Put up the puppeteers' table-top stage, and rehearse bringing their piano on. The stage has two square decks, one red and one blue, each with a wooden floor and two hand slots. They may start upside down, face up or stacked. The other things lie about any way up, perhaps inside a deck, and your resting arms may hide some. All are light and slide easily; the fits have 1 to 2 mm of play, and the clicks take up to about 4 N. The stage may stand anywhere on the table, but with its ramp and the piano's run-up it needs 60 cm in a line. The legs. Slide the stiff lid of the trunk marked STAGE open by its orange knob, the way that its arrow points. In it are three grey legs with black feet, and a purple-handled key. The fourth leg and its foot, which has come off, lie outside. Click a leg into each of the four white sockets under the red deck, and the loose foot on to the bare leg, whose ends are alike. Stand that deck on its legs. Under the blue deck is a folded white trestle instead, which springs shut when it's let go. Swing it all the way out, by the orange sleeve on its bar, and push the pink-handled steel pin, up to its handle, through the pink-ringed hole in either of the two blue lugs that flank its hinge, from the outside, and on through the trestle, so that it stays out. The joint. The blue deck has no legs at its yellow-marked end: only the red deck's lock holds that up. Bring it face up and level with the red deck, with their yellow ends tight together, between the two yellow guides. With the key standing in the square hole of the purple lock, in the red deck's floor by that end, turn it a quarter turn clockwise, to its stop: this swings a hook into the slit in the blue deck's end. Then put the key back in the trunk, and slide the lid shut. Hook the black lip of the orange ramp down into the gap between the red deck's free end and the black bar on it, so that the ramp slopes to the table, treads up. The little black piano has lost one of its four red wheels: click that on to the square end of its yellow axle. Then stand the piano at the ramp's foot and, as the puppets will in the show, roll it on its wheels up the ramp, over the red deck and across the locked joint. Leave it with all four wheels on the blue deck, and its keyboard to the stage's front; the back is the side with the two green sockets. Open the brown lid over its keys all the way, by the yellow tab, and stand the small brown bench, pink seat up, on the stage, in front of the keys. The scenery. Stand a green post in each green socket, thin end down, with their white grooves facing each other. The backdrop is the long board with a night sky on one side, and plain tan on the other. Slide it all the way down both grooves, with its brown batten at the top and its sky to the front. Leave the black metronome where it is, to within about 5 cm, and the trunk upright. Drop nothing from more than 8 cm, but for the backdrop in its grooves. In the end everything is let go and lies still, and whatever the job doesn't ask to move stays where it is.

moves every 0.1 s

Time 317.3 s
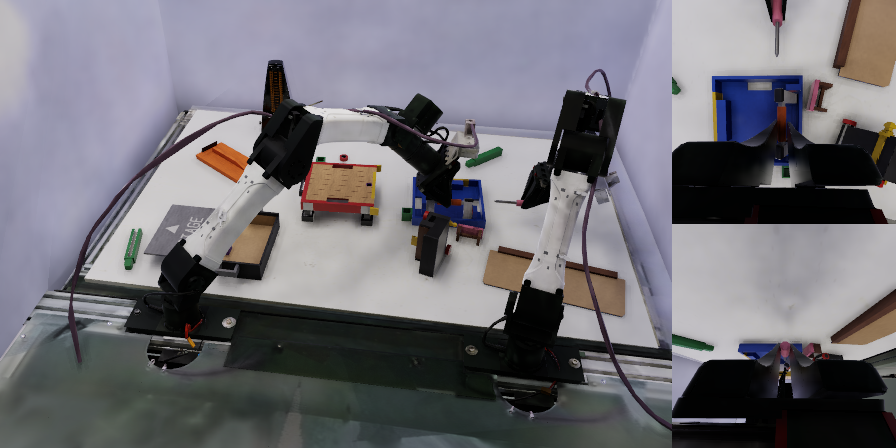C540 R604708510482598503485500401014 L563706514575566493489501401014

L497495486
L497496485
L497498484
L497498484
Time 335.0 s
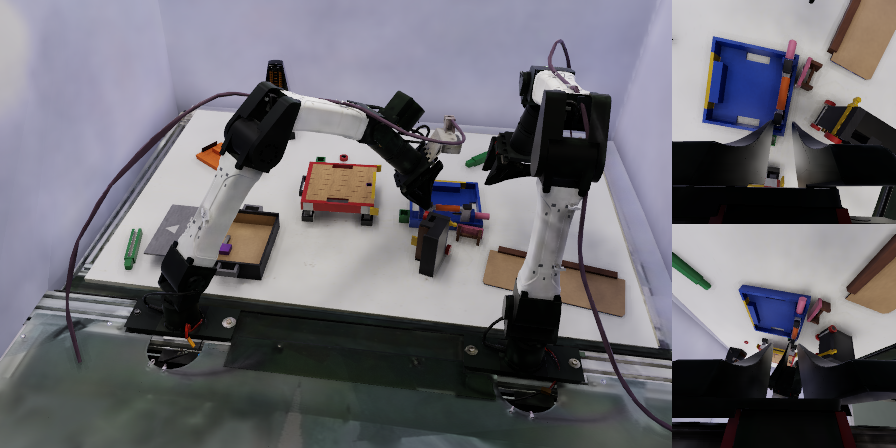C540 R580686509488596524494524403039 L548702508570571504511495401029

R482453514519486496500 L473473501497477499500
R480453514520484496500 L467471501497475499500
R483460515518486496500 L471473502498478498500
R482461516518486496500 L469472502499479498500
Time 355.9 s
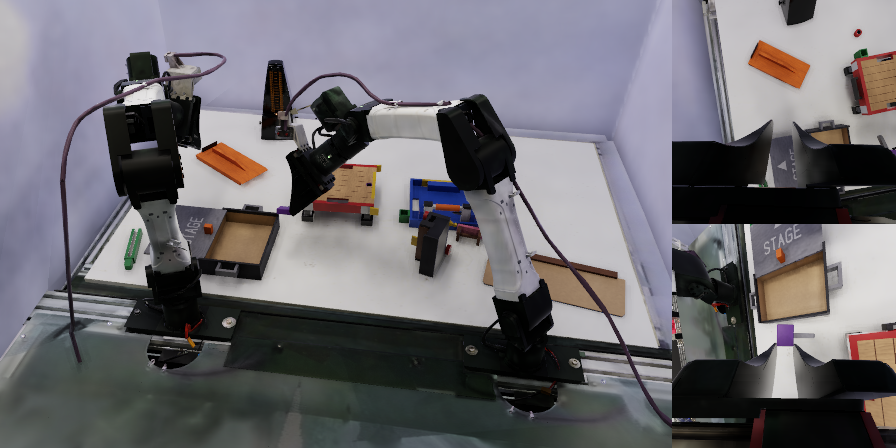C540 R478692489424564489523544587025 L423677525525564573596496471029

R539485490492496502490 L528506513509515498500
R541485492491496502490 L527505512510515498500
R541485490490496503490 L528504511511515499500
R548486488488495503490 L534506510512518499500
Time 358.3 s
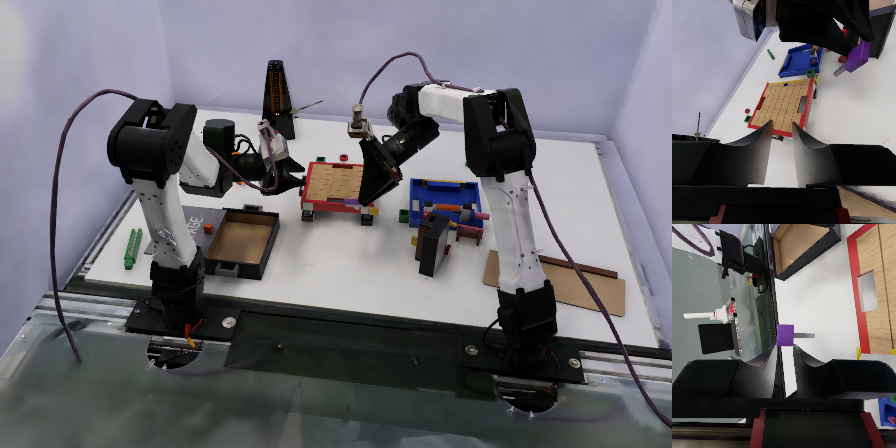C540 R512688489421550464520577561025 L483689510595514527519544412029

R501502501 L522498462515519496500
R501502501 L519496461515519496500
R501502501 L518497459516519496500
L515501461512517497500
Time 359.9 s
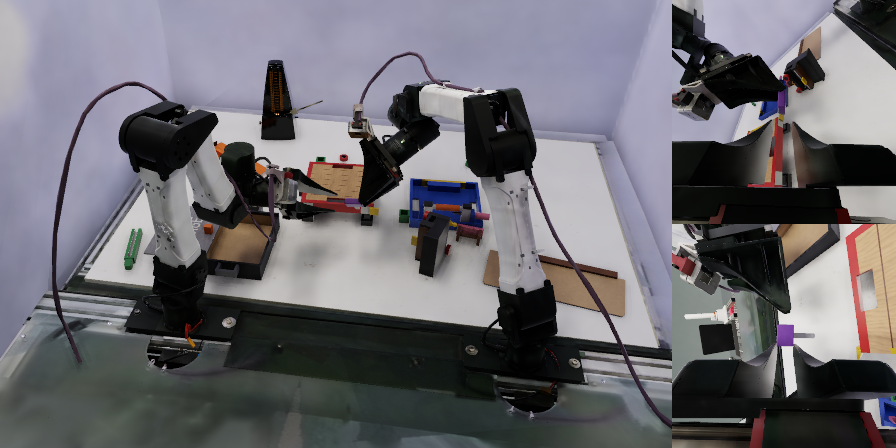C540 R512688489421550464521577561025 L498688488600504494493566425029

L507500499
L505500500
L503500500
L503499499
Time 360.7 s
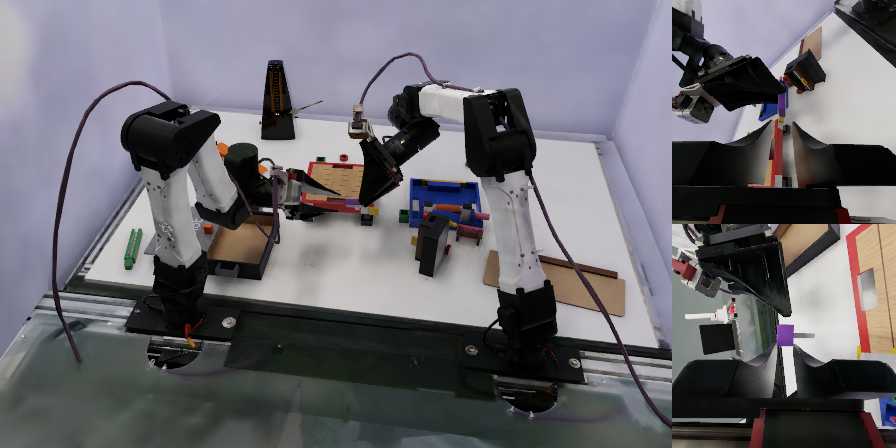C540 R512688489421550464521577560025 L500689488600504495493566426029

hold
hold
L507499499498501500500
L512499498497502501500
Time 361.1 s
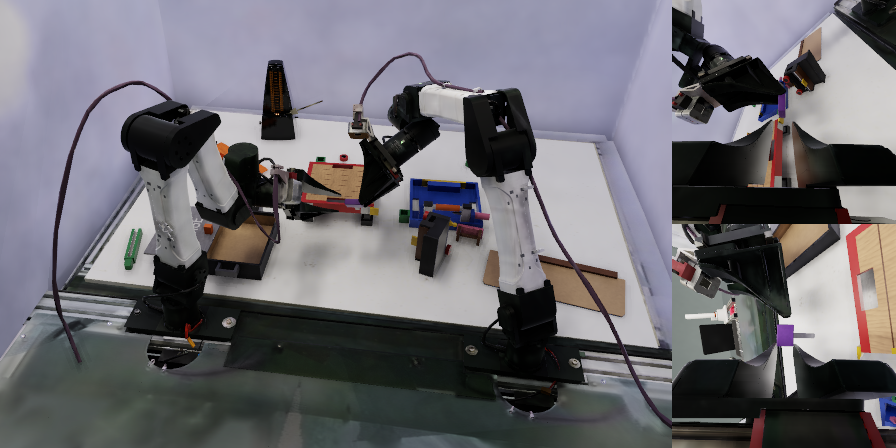C540 R512688489421550464521577560025 L501688488600504494493566425029

L512499499498502501500
L510501500
L508505500496499502500
L509507499496499502500
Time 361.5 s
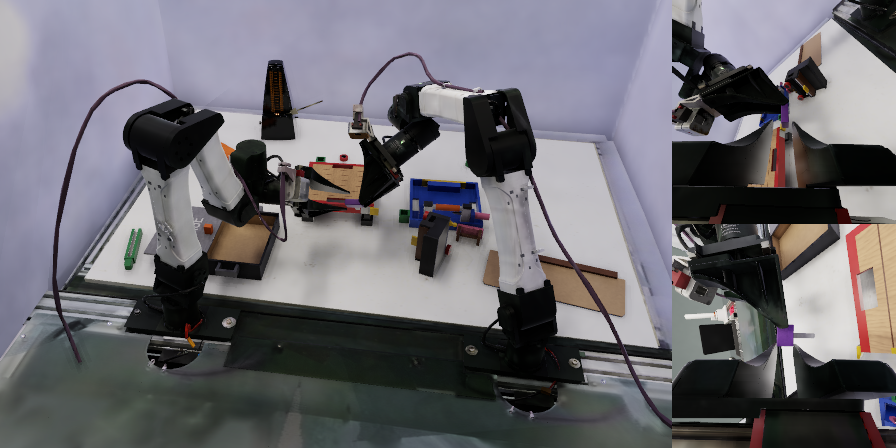C540 R512688489421550464521577560025 L505687487600503492492567426029

L508507500496499502500
L507506501497499501500
L507504501
L506503501
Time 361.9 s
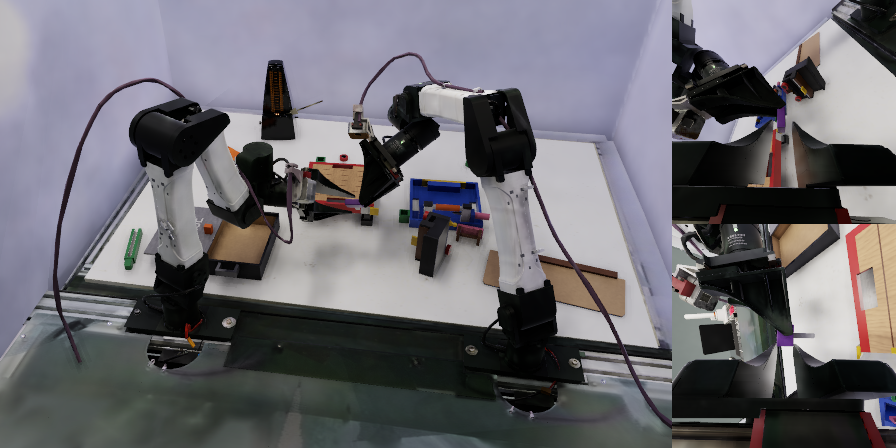C540 R512688489421550464521577561025 L507688487600504492491564424029

L504500501
L502498502
L500499502
hold
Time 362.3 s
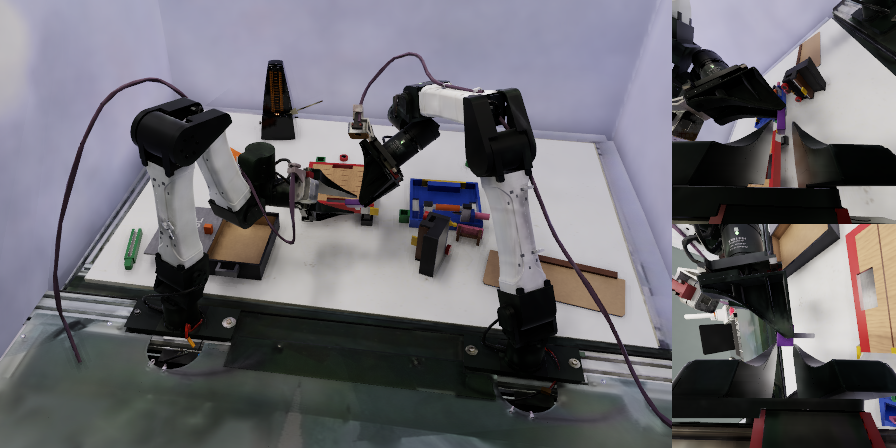C540 R512688489421550464521577561025 L508688487600504492491564424029

hold
hold
L500499501501500500471
L500499501501500500471
L500500500500500500483
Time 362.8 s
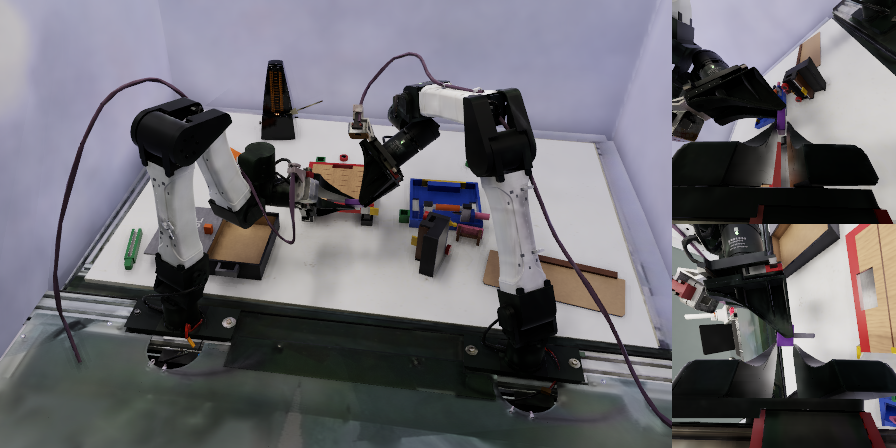C540 R512688489421550464521577560025 L508688487600504492492564424011

L500500500500500500490
L500500500500500500490
L500500500500500500490
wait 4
R500500500500500500514
R500500500500500500512
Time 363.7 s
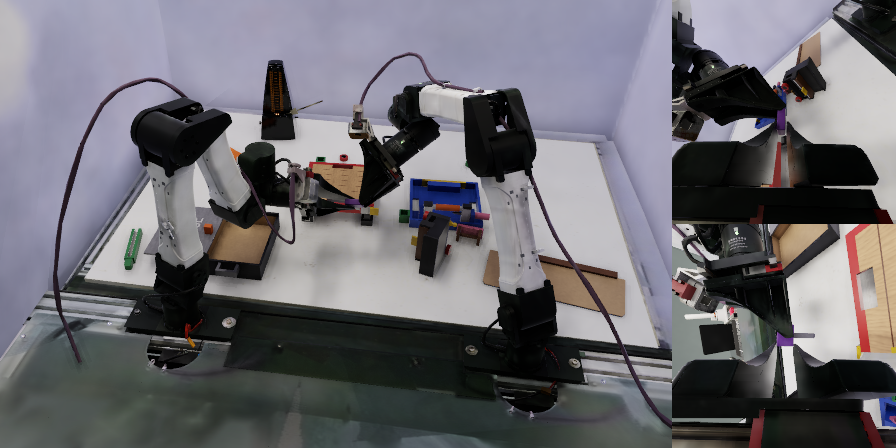C540 R512688489421550464521577560026 L508688487600504492492564424011

R500500500500500500511
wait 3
R506496502
R512492505
R523485510
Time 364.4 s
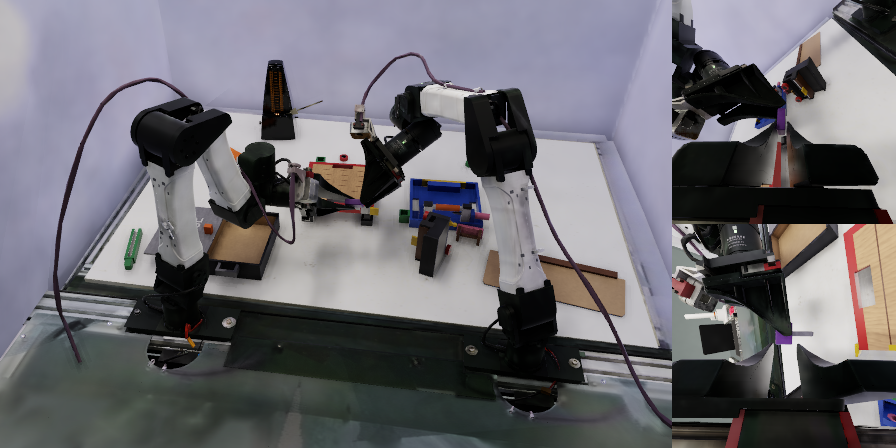C540 R513688489421550464521577560036 L508688487600504492492564424011

R531477514501500499500
R537470512506504496500
R540466505508507493500
R533470498508507492500
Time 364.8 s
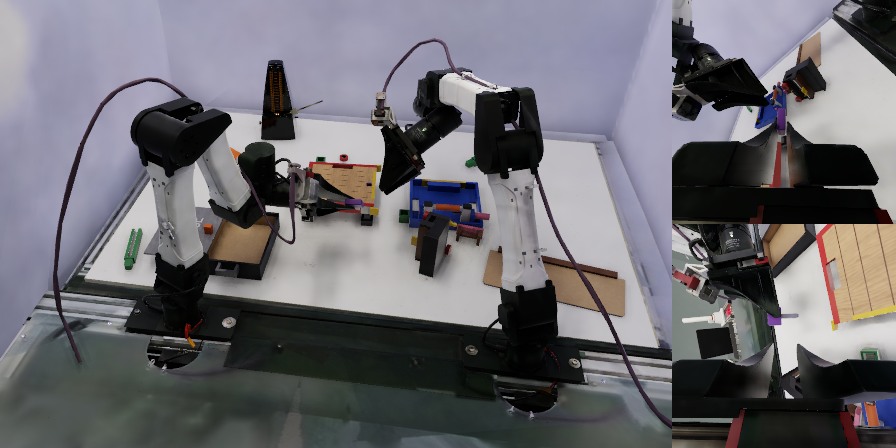C540 R524684496421554471527574562036 L508688487600504492492564424011

R532462491510507492500
R532459487510508492500
R534461486509509492500
R537462486509510491500 L500499502496499502490
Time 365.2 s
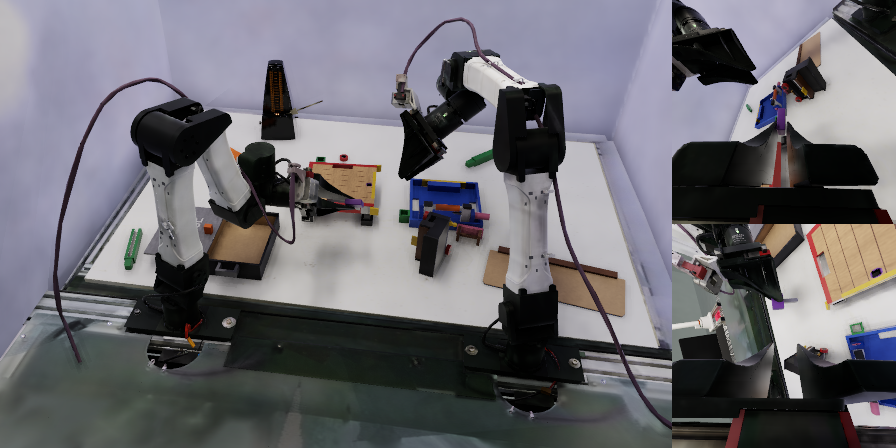C540 R534675495423561483537565567036 L508688487600504492492564424011

R538463485509511490500 L501499504492499503490
R534467484508510491500 L501499504490499503490
R526472485509512490500 L503495516484498505490
R520477487511514489500 L505492528480497506490
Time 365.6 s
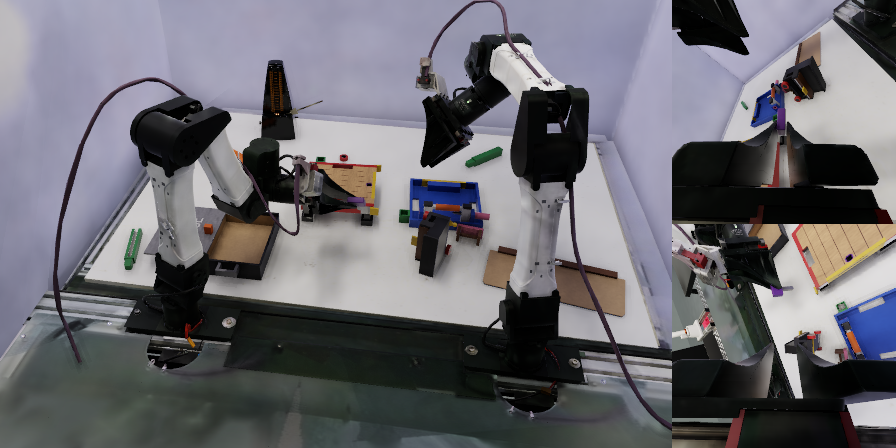C540 R543667492427568497549555568036 L510688490600506493490557418011

R512485491509511491500 L508489539479497506490
R507488498508508494500 L506492542479497507490
R503491503506504497500 L505502538477499508490
R501496503503503498500 L505509535476500509490
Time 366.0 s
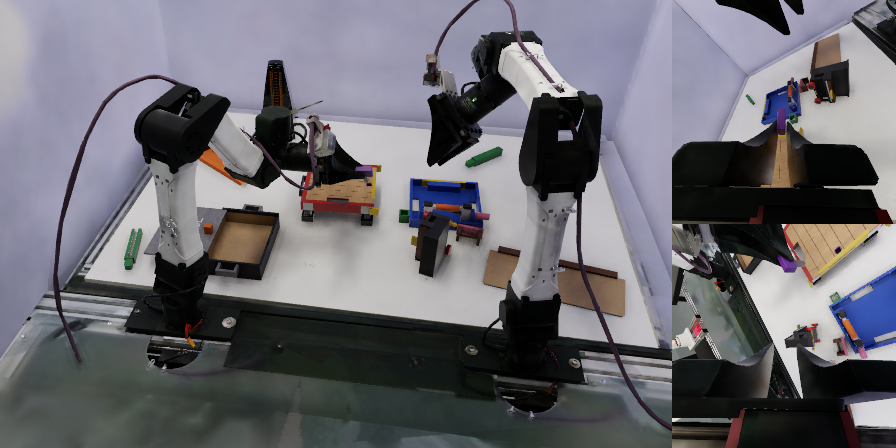C540 R546664490431572505556549567036 L514681506600508497493546412011

R500495501502502498500 L505509534477501508490
R499495501 L504506533478501507490
R499494500 L504506534477501507490
R500494500 L504507532476500507490
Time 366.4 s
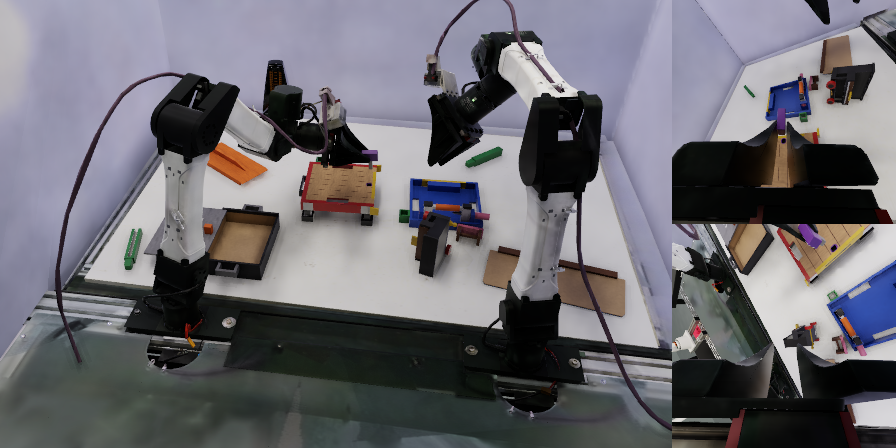C540 R546665491432573506558548565036 L517679518599512497493534406011

R499494499503499500500 L503509526477500507490
R499494499503499501500 L500518515476500507490
R499495500 L498524506477501507490
R499497500 L496526501478501506490
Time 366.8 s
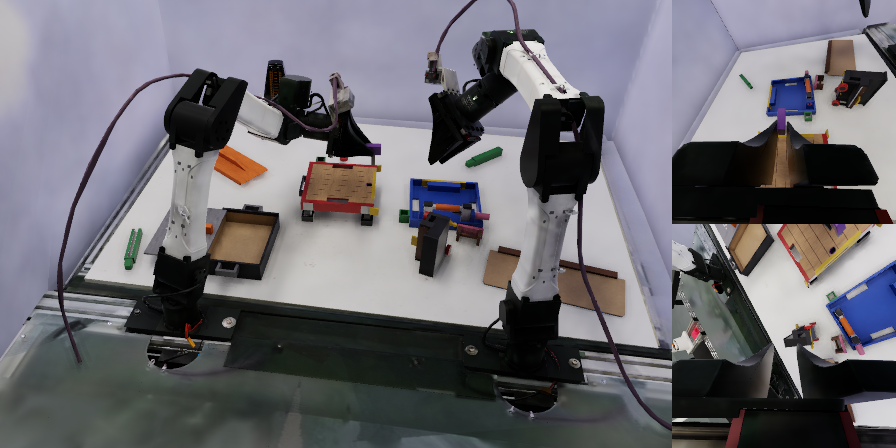C540 R547664491433573508559547566036 L519681527599517497494517402011

L496520498483501504490
L495516496488502503490
L496511496492502501490
L496510496495502500490
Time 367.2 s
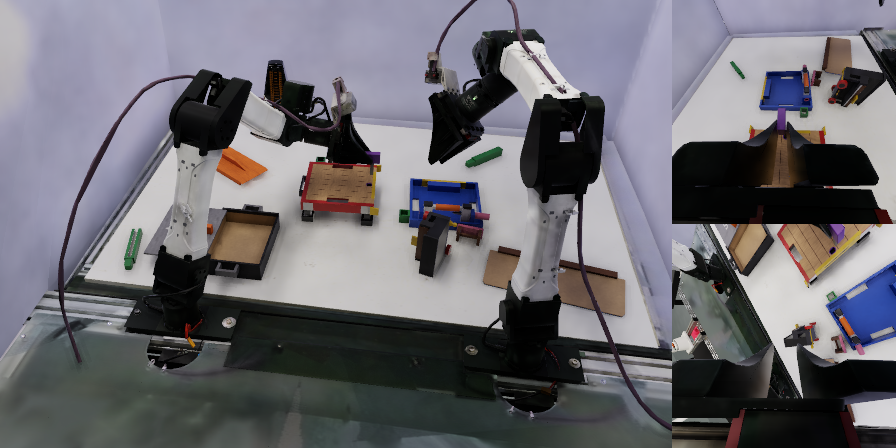C540 R547663491432573508559547566036 L519687527598520495494505400011

L496511496495502500490
L496511496496502500490
L496512497497502499490
L496511497498502499490
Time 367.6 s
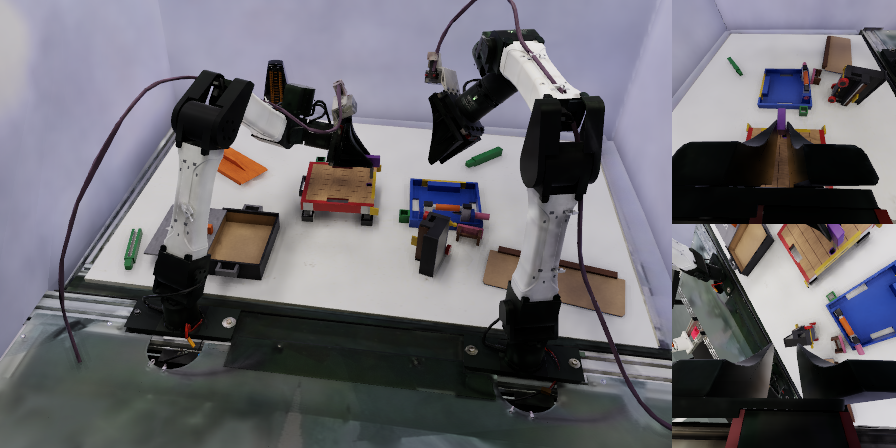C540 R547663491432573508558547566036 L519689527598521495495502400011

L496508496498502499490
L495506495498503499490
L495505495498503499490
L495505495498503499490
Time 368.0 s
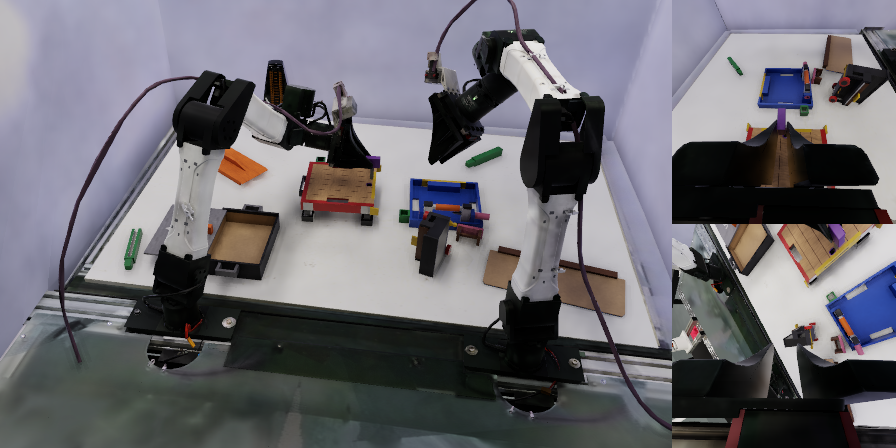C540 R547663491432573508558546567036 L519690527598521495494502400012

L495505495498502499490
L496505495
L497505495
L499503496
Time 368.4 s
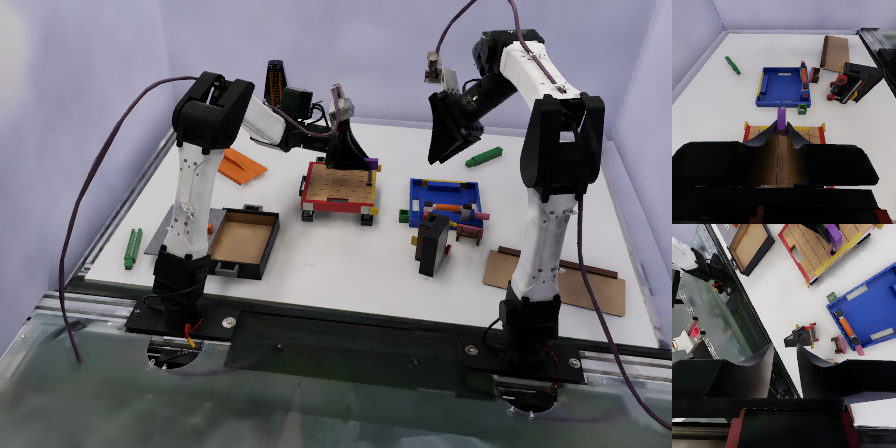C540 R546663491432573508558547567036 L518691527598520493493501400012

L500502498
hold
hold
hold
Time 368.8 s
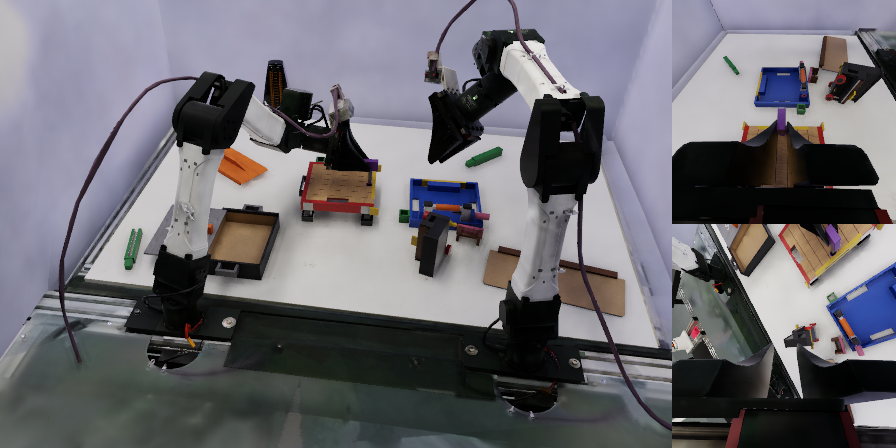C540 R546663491432573508558547567036 L518691526598519493492501400011

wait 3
L500502500
L500503500499501500490
L499505500
L499505500
L500503500
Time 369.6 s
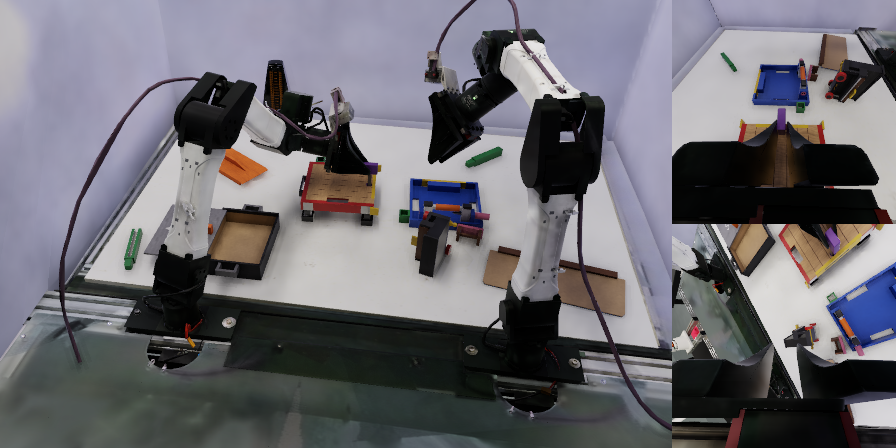C540 R546663491432573508558547567036 L518693526598520492492499400011

L500501500
L500501500
L500502500
L500503500
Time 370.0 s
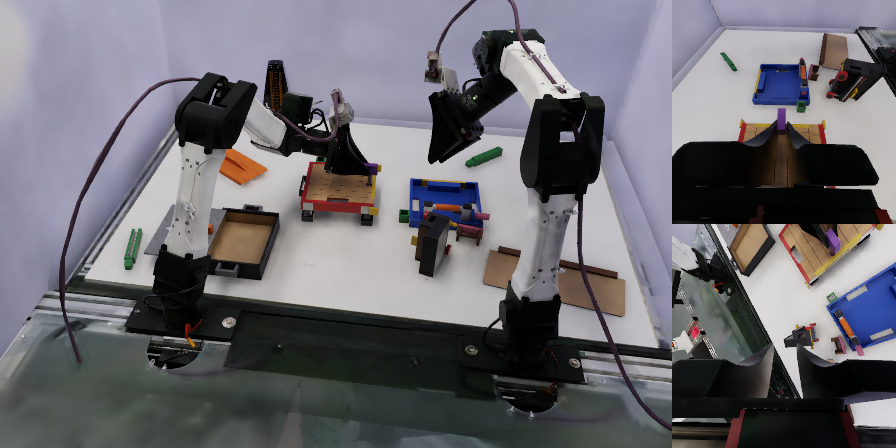C540 R546663491432573508558547567036 L518694526598520492492500400011

L500503500
hold
hold
hold
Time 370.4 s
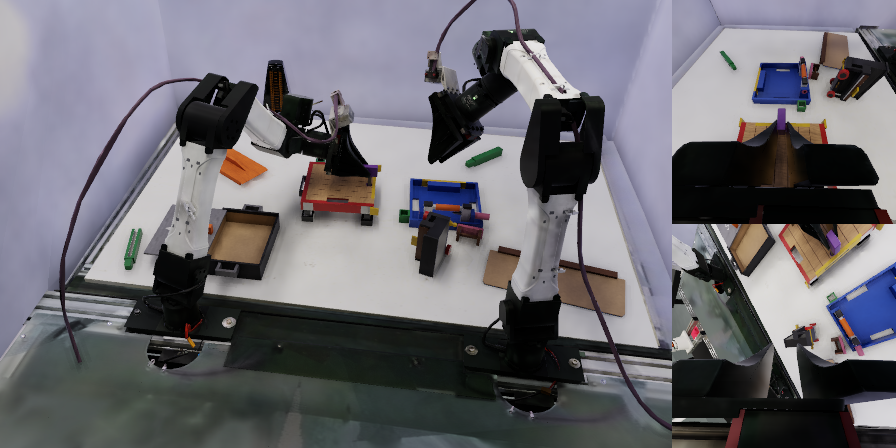C540 R546663491432573508558547567036 L518695526598520492492499400012

hold
hold
hold
L499502499
L499505500
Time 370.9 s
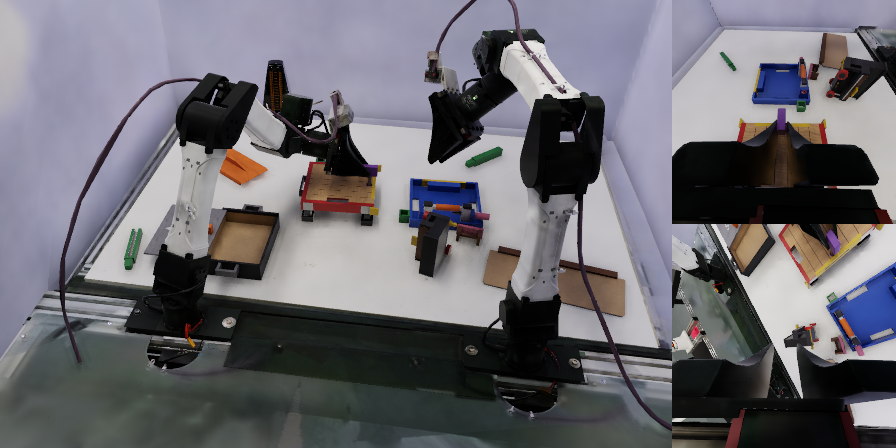C540 R546663491432573508558547567036 L518695526598519492492500400011

L499507500
L500506500
L500504500
hold
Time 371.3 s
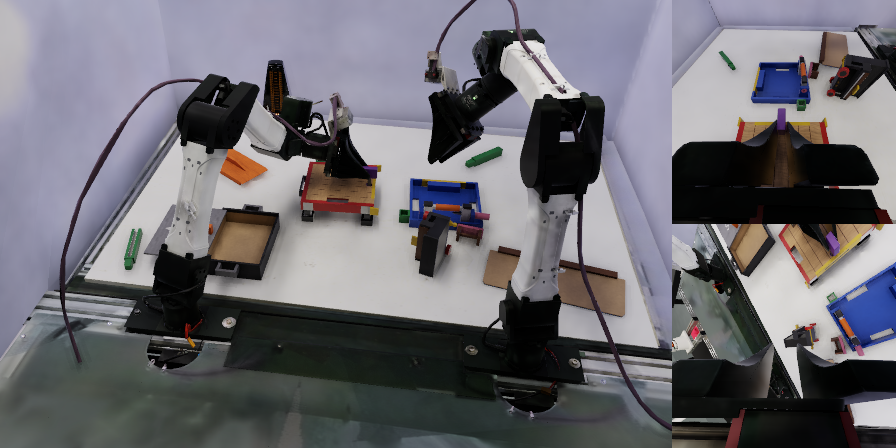C540 R546663491432573508558547567036 L518696526598519492491500400011

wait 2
L500501500501500500516
L500502500501500500516
L500501500501500500514
hold
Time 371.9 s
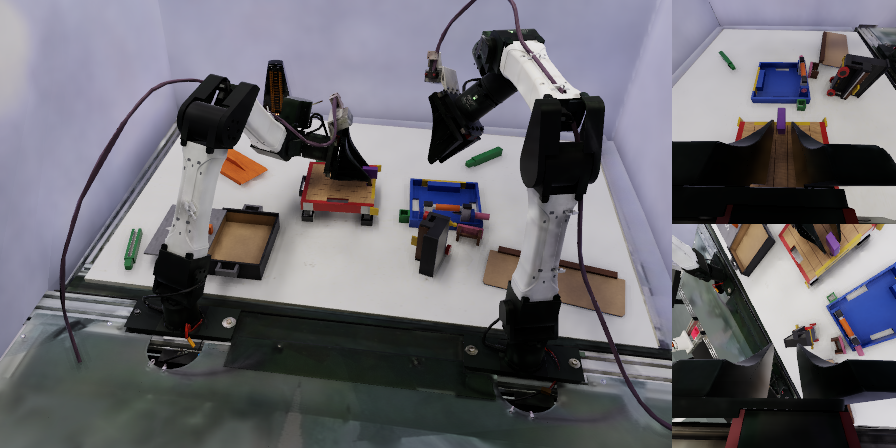C540 R546663491432573508558547567036 L517696526598519492491500400026

hold
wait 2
R501500500501505497500
R503500500502510495500 L500500500499500500500
R514499498504517492500 L492498500
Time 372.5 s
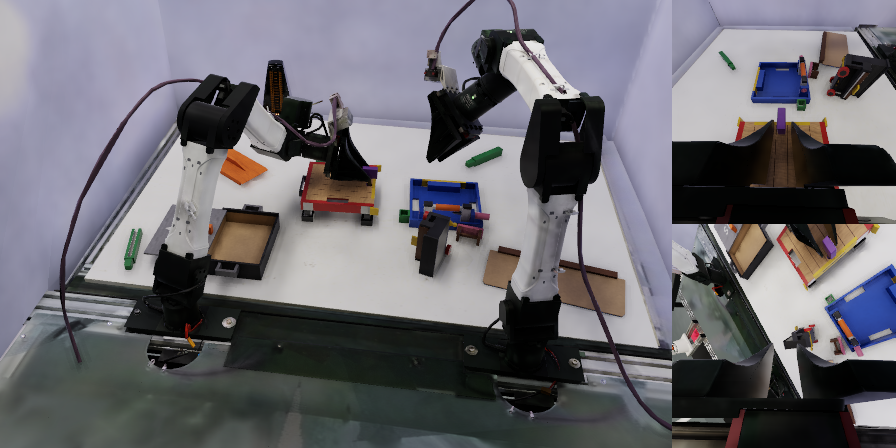C540 R546663492433573511560546565036 L517696526598519492491500400026

R527499493505522490500 L484496501
R541496490506523488500 L476494502498497501500
R549495490506523488500 L472490502498495502500
R550499493504521489500 L475486499498495503500
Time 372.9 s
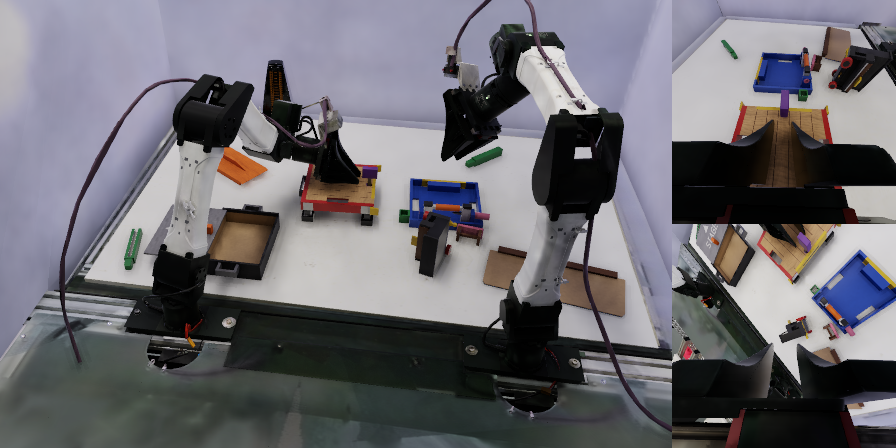C540 R555660488441576528574537556036 L511699527598521495495496400026

R551503491502520489500 L482473498499492503500
R551504488501518489500 L488465499499489504500
R549504487501517490500 L491465499498486505500
R549503484502519489500 L494462502495481507500
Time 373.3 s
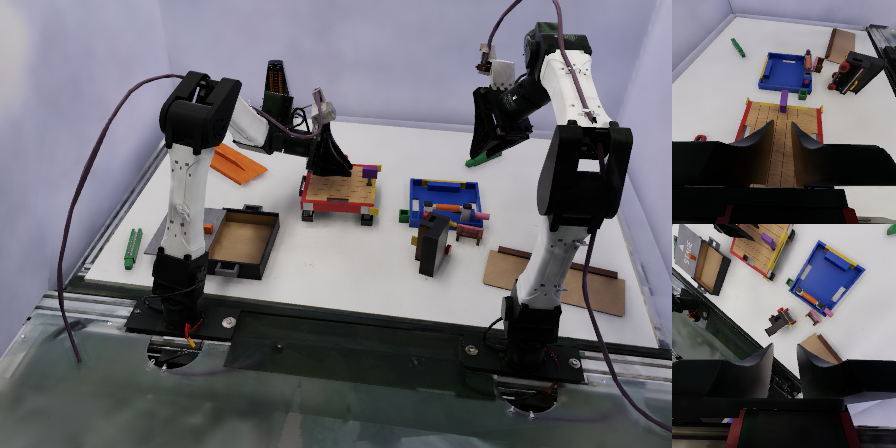C540 R568658487452578541585530543036 L507693527597524503504497400026

R547503482502521488500 L497461502492477509500
R538505484502522487500 L503460501489474510500
R529505489503524487500 L509459498489473510500
R519506494501519489500 L516463498488472510500
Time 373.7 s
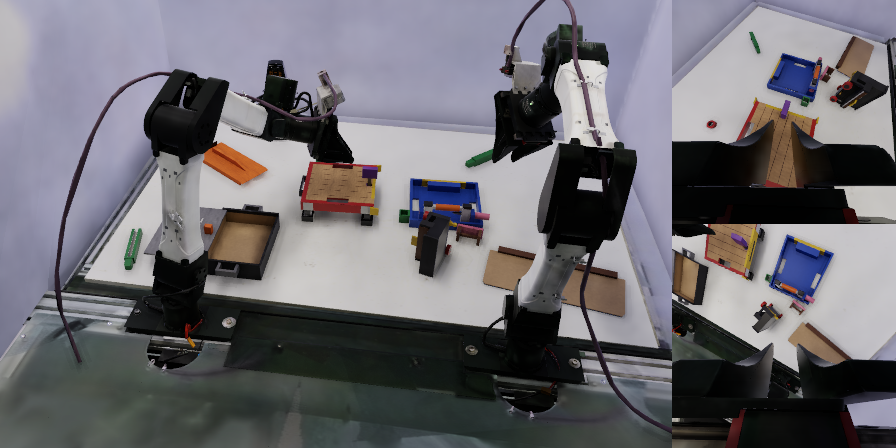C540 R577657483468580551594520528036 L508684526592533519523491403026

R515506499500514492500 L519464502489471509500
R511506502500509495500 L523467505490470509500
R510507502500507496500 L525470504491469509500
R508507501499505496500 L527475503491468509500
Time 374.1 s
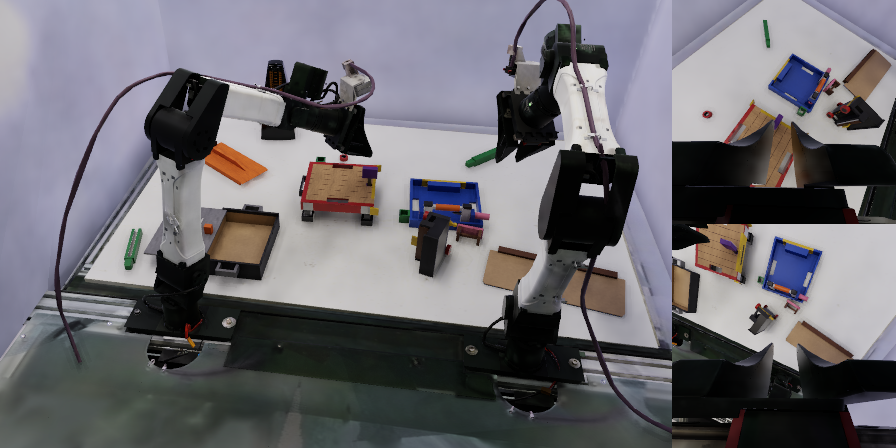C540 R579657483473580553596517522036 L518679524582545534544486412026

R508507500499505496500 L528479503492467508500
R506505499499504497500 L527491505492467508500
R504503499 L526504506491466509500
L523519506490466510500
